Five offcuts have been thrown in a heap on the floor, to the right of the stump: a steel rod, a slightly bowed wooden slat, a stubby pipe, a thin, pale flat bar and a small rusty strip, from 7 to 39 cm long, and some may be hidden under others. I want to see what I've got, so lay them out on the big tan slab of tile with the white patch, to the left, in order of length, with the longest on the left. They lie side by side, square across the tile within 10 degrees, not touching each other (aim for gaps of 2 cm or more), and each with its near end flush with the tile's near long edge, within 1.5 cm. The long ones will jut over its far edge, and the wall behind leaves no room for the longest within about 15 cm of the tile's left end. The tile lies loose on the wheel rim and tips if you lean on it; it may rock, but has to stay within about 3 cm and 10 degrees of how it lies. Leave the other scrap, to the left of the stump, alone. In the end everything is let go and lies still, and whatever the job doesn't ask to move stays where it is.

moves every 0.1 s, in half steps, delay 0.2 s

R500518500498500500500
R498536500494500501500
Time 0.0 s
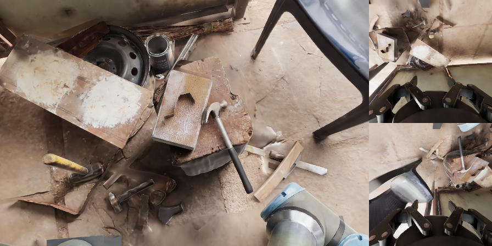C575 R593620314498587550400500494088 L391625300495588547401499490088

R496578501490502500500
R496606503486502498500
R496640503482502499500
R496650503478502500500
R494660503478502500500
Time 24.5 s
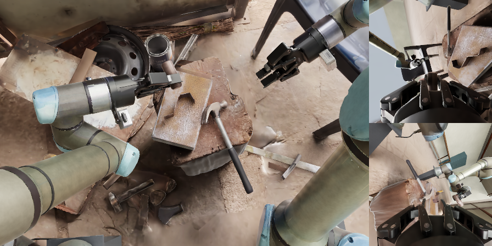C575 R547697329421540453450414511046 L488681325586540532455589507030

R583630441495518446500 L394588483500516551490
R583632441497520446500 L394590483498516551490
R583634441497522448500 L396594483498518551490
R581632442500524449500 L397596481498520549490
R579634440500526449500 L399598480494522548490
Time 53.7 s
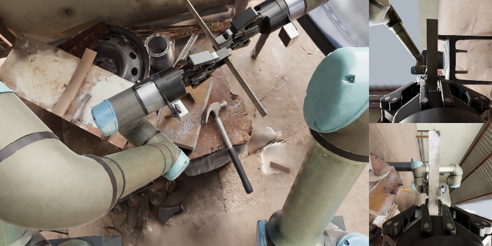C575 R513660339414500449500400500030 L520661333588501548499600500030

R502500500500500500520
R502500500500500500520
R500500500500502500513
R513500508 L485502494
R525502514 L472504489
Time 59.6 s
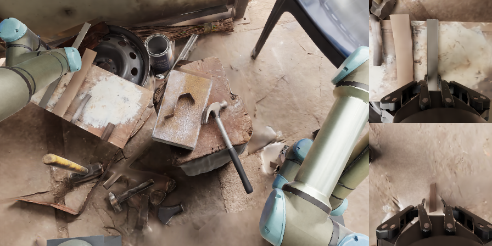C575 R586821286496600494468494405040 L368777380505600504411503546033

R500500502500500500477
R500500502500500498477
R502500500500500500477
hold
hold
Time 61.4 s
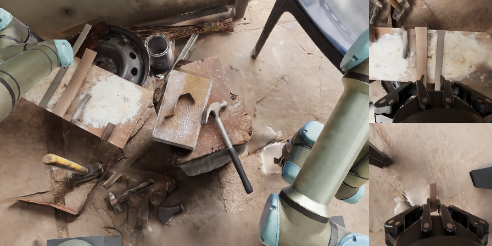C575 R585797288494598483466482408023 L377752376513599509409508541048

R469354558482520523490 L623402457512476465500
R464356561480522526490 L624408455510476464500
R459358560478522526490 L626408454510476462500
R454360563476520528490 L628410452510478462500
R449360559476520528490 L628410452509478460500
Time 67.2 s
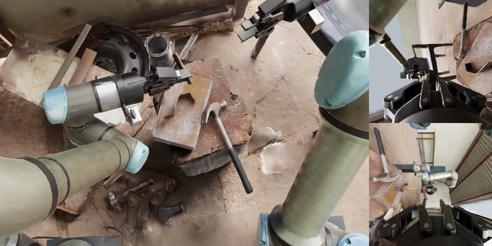C575 R531661349414500449500400500043 L494676326589531533466594502020

R509502505 L365600494504516560490
R502502500 L366602496502518559490
L367604496499520557490
L370604498497522553490
L370604498496524551490
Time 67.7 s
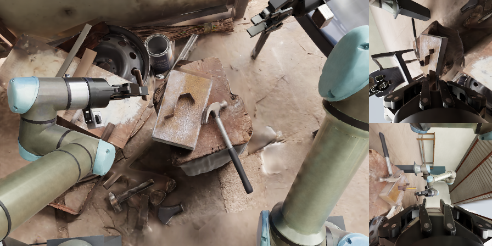C575 R535661351414500449500400500043 L463700325567570525426567510020

L370606499494526550490
L372608499492528550490
L374612501490528548490
L374612499488528547490
L378616498485528545490
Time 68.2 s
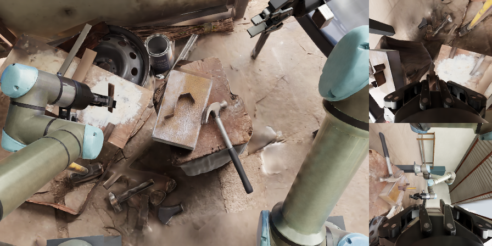C575 R535661351414500449500400500043 L433724324537592511409533525020

L380618500485528543490
L398618499486524535490
L415614500487520529490
L449588500490512516490
L472566501495508509490
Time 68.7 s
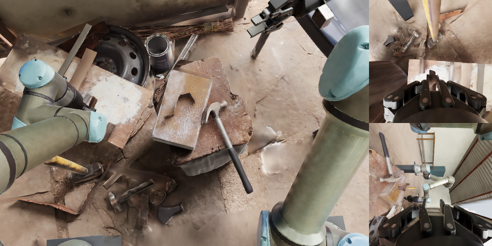C575 R535661351414500449500400500043 L407751324505600495410507542020

L492530501
L496514501
hold
hold
hold
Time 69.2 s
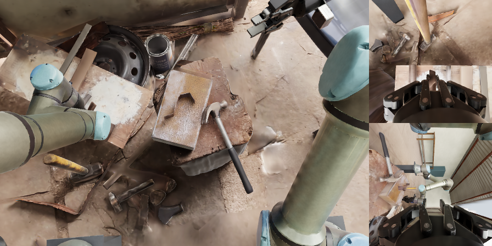C575 R535661351414500449500400500043 L402762324499600492411503546020

L500506498
L500514498
L499532494502498502490
L499544494
L499554492
L501554494
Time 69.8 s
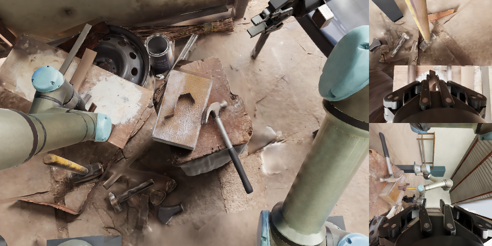C575 R535661351414500449500400500043 L402765324499600493411502546020

L502542498
L502530500
L500520500
L500518500
L500510500
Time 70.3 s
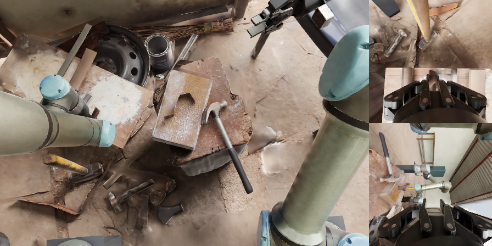C575 R535661351414500449500400500043 L402775322499600493411502546020

L500504502
L500500500500500500518
L500500500500500500518
L500500500500500500518
L500500500500500500511
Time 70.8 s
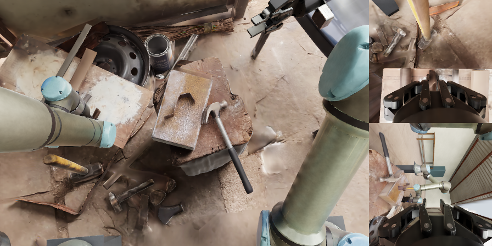C575 R535661351414500449500400500043 L402776322499600493411502546024

hold
hold
L500486500
L500472500
L500436502
L500412502
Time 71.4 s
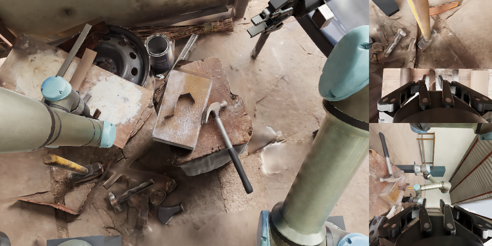C575 R535661351414500449500400500043 L402775322499600493411502546038

L506376513502500498540
L510362523504500497540
L521358553509500494540
L529370574513500494537
L535392585515500493526
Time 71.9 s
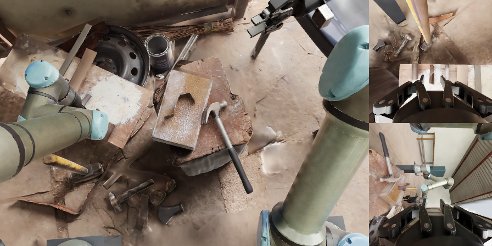C575 R535661351414500449500400500043 L403752325500600494411503546056

L532406580515500493514
L524436559511500494500
L517454544507500495500
L509480519
L504490510
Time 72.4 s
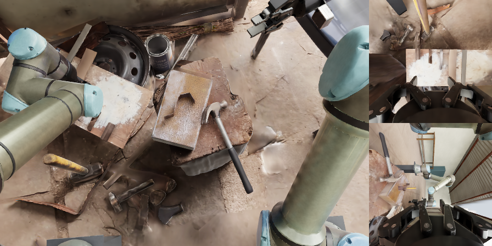C575 R535661351414500449500400500043 L409731341505600504411502546087

hold
hold
hold
hold
hold
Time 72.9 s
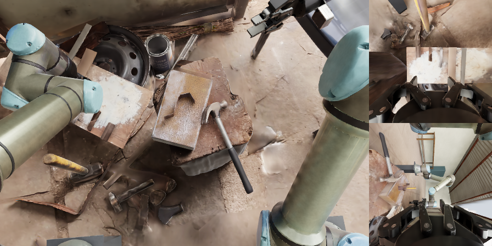C575 R535661351414500449500400500043 L410729343505600505411503546087

hold
hold
hold
hold
hold
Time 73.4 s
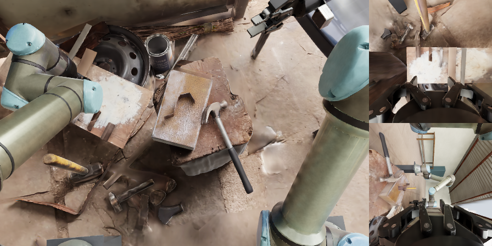C575 R535661351414500449500400500043 L410729343505600505411503546087

hold
hold
hold
hold
hold
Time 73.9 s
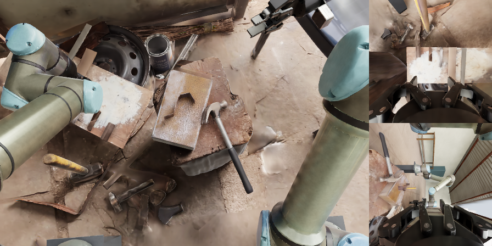C575 R535661351414500449500400500043 L410729343506600505411503546087

done
